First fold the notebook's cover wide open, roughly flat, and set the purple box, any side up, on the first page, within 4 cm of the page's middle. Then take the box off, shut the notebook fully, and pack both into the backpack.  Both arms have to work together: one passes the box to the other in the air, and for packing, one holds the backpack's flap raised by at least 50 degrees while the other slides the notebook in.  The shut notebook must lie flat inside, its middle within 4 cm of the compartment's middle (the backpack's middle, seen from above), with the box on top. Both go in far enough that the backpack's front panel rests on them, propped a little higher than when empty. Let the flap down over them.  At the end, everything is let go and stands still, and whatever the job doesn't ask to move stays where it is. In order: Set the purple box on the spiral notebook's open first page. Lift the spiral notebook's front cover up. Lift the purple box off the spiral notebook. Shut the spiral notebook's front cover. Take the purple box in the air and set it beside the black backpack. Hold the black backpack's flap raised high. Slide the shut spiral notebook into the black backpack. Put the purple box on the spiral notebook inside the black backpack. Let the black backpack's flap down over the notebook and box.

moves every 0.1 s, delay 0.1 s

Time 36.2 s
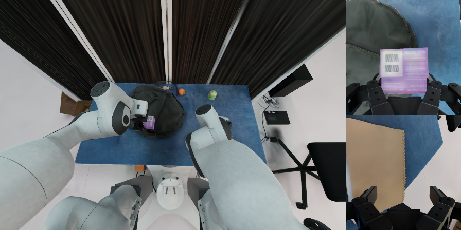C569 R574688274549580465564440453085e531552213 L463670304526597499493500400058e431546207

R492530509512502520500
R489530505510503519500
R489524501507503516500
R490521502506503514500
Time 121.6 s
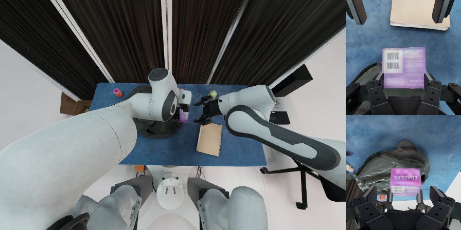C569 R528659315436576510486501401085e616571209 L510669316528596496484500401058e446550228

R495498499499502503500 L501505506
R495498500500502503500 L501506506
R496498500500502503500 L501506506
R498499500 L501506506
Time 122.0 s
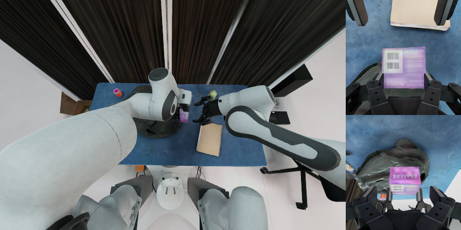C569 R528659314435575511484500401085e617572209 L510669316528596496484500401058e446550228

L501506506
L501506506
R501502501 L502505505
R501502501 L501504504
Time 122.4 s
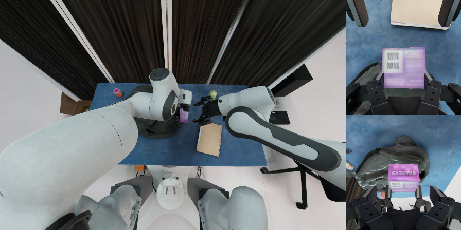C569 R527658314434574511484500401085e618573209 L510670317526596496484500401058e446551228

R502502501 L500502503
R502502501 L499500502
R502502501 L498499502
R502502501 L498499501
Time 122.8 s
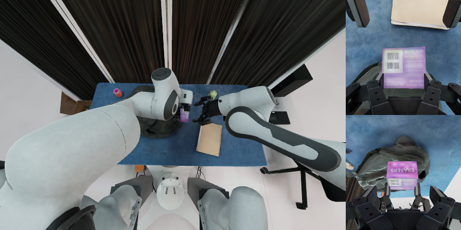C569 R527658314434574511484500401085e618573209 L511671317526597495484499401058e447551230

R502502501 L498499501
R501502501
hold
hold
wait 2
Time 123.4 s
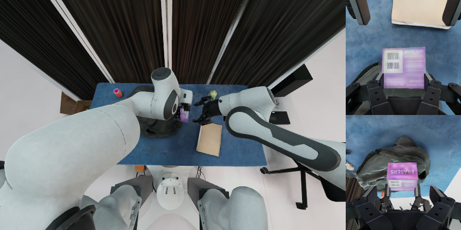C569 R527659314434574511483500401085e618573209 L510671318526597496485500401058e447551230

hold
hold
R493513501
R488522503
R487523503
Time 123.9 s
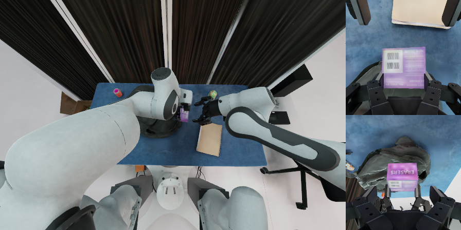C569 R527660315433574512482500402085e618573210 L510671318525597496485500401058e447551230

R486524503
R488522504501498498500
R491520505502498497500
R493518505502498497500
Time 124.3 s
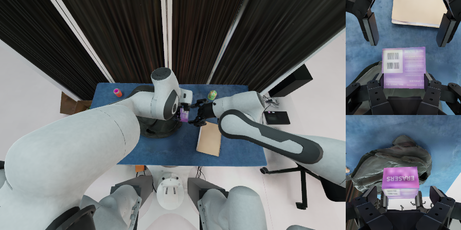C569 R522667315432572511482498402085e618575216 L510671318525597496485500401058e447551230

R497513504502498497500
R499511504502498496500
R500510505502498496500
R500511505502498496500
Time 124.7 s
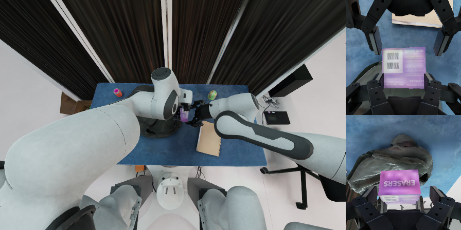C569 R519670315432572511482498402085e618575220 L510671318525597496485500401058e447551230

R499512505502498496500
R499511505502498496500
R500509505503498496500
R501508506503498496500
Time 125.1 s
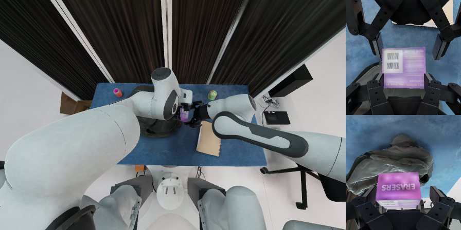C569 R518672315431572511482497402085e617576222 L510671318525597496485500401058e447551230

R503506506503498496495
R504505505502498495495
R505504505502498495495
R505504505502498495500
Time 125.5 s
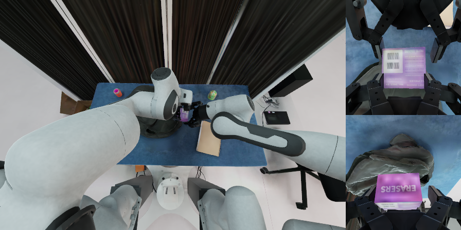C569 R517673315431572511482497402080e617576223 L510671318525597496485500401058e447551230

R505504505502498495500
R505504505502498495500
R505504505502498495500
R505504505502498495500
R505503505502498496500
R505503505502499496500
R504502503501499497467
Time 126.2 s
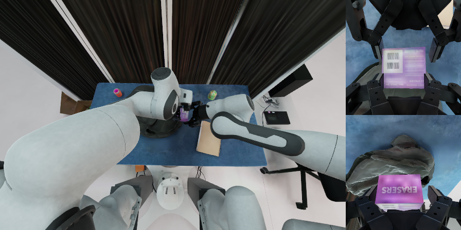C569 R517673316432573511483499401079e617576224 L510670318526597496485500401058e447551230

R503502502501500498467
R503501502500500498469
R501502499500499499485
R501502499500499499489 L502499500
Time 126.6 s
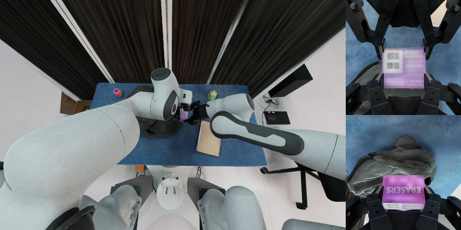C569 R518673316433573512483500401057e616575224 L510671318525597496485500401058e447551230

R501502499500499499489 L502499500
R501502499500499499489 L502499500
R501502499 L502499500
R501502499 L502499500
R501502499 L502499500
R501502499 L502499500
R501502499 L502499500
R501502499 L502499500
R501502499 L502499500
R501502499
R501502499
R501502499
R501502499 L501499500
R501502499
R501502499
R501502499
R501502499
R501502499
R501502499
R501502499
R501502499
R501502499
R501502499
R501502499
R501502499
R501502499
R501502499
R501502499
R501502499
R501502499
R501502499
R501502499
R501502499
R501502499
R501502499
R501502499
R501502499
R501502499
R501502499
R501502499
R501502499
R501502498 L501499500500501499527
R501502498 L501498500500501499527
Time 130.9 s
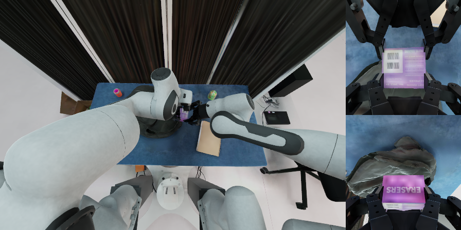C569 R518673317433573512484501401057e616575224 L510671318525597496485500401058e447551229

R501502498 L499490500500500499527
L495484501499499499520
L482480501497495499507
R499496501 L472478500495491499500
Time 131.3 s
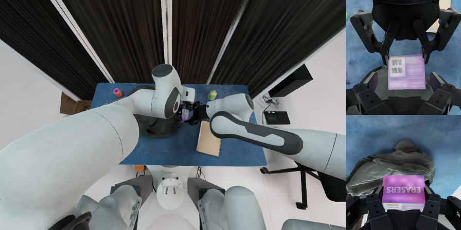C569 R519675316434575511485501401057e615574224 L513665318528596496483501401085e446550227

R501496503499503501490 L457484500493486498500
R503497505499504501490 L447489500491482497500
R503497505499504501490 L453500500492485498500
R510501511499507501490 L449509497491484497500
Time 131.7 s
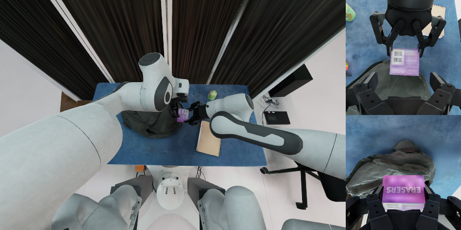C569 R519675316435575511485501401057e615574224 L505654319533594493494495400085e442549222

R517504517499509501490 L447515494490482497500
R519504519499510501490 L450518493490483497500
R524507525499513502490 L445517493490482497500
R527508529500515502490 L444515492490481496500
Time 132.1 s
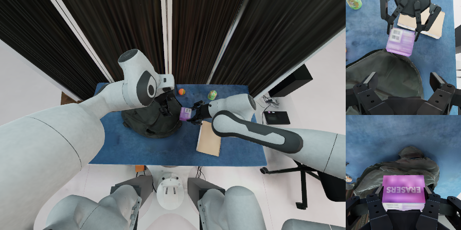C569 R524677319436575514480501402057e615574224 L495653319539592491505488401085e439548220

R526508529500514502490 L447514492490482497500
R527510530499515502490 L445513491490481496500
R528510532499516502490 L444513491489480496500
R525509530499515502490 L448514491489481496500
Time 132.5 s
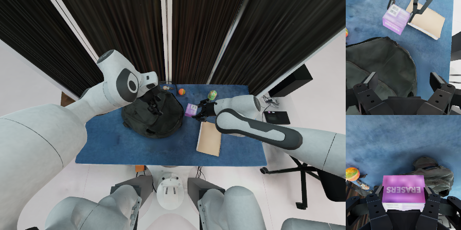C569 R535681328438575523467502406057e616576226 L481652319547588489521478405085e435547218

R524514529499515503490 L448515489488479496500
R524519528499515503490 L450517488486477495500
R515515521498512503490 L461518488489482497500
R508522516498509504490 L471522486488481496500
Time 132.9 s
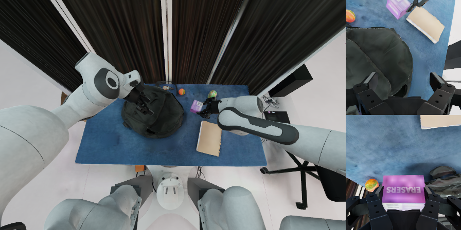C569 R543686334442576530458503409057e616577229 L471652318554584490533468411085e433547217

R502529513498507505490 L480525483487478495500
R498536510499506505490 L488529479485475494500
R494541508499505506490 L491533477484474494500
R491538507500504507490 L492534476483473494500
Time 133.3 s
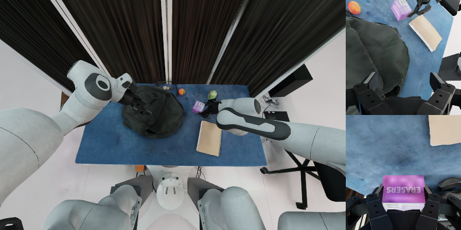C569 R546695336445578531453503412057e615580234 L469654316562578491544455422085e432547217

R490534507501503507490 L492535477484473495500
R491525507501502507490 L491535478484472495500
R492519507501502506490 L490535477484472495500
R493511507501502506490 L490535476484472496495
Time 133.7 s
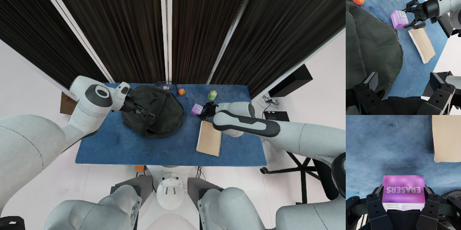C569 R546704336445577531452501412057e616585240 L472659312572569495554440441085e431547217

R494507506501502505490 L490535476484472496495
R494504505501502505490 L490535476483473496495
R494504505501502505490 L490535475483473496500
R493504504501502505523 L490535475483473496500
